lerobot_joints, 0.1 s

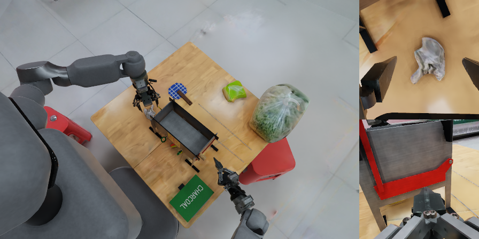R joints -49 48 -6 62 40 30 -62, 431 -131 118, 27 95 -17, 96 -27 0, 0. L joints 35 -38 12 -90 18 -4 78, 387 281 82, -8 -26 -96, -93 38 -3, 80. Camera 171 -177 1111, 26 28 -93, 73 -68 0
{"right_j1.pos": -49.5, "right_j2.pos": 47.6, "right_j3.pos": -6.0, "right_j4.pos": 62.2, "right_j5.pos": 40.3, "right_j6.pos": 29.8, "right_j7.pos": -61.8, "right_grip.pos": 0, "left_j1.pos": 34.7, "left_j2.pos": -37.8, "left_j3.pos": 12.2, "left_j4.pos": -89.6, "left_j5.pos": 17.7, "left_j6.pos": -4.1, "left_j7.pos": 78.1, "left_grip.pos": 91}

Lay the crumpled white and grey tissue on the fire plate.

{"right_j1.pos": -49.5, "right_j2.pos": 47.6, "right_j3.pos": -6.0, "right_j4.pos": 62.2, "right_j5.pos": 40.3, "right_j6.pos": 29.8, "right_j7.pos": -61.8, "right_grip.pos": 0, "left_j1.pos": 31.4, "left_j2.pos": -38.0, "left_j3.pos": 18.2, "left_j4.pos": -84.9, "left_j5.pos": 16.9, "left_j6.pos": -6.1, "left_j7.pos": 75.5, "left_grip.pos": 92}
